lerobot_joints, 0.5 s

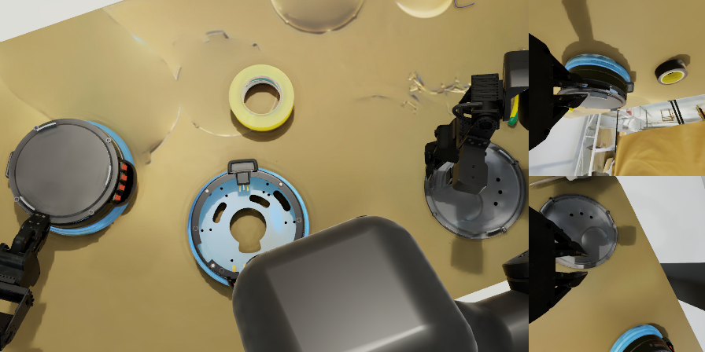R joints -5 -59 38 -81 30 -52 68, 207 -342 59, -35 21 -91, 53 85 0, 31. L joints 6 78 -48 -87 145 12 -23, 360 399 101, 71 -46 -53, 44 -29 85, 14. Camera 151 38 1180, 14 -5 -99, -33 -94 0
{"right_j1.pos": -4.9, "right_j2.pos": -59.4, "right_j3.pos": 38.0, "right_j4.pos": -80.7, "right_j5.pos": 30.2, "right_j6.pos": -52.2, "right_j7.pos": 68.3, "right_grip.pos": 28, "left_j1.pos": 6.3, "left_j2.pos": 77.6, "left_j3.pos": -48.4, "left_j4.pos": -87.2, "left_j5.pos": 144.9, "left_j6.pos": 12.4, "left_j7.pos": -23.1, "left_grip.pos": 13}

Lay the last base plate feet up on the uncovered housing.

{"right_j1.pos": -4.9, "right_j2.pos": -59.4, "right_j3.pos": 38.0, "right_j4.pos": -80.7, "right_j5.pos": 30.2, "right_j6.pos": -52.2, "right_j7.pos": 68.3, "right_grip.pos": 30, "left_j1.pos": 10.5, "left_j2.pos": 85.8, "left_j3.pos": -48.7, "left_j4.pos": -94.1, "left_j5.pos": 149.4, "left_j6.pos": 9.8, "left_j7.pos": -23.8, "left_grip.pos": 22}
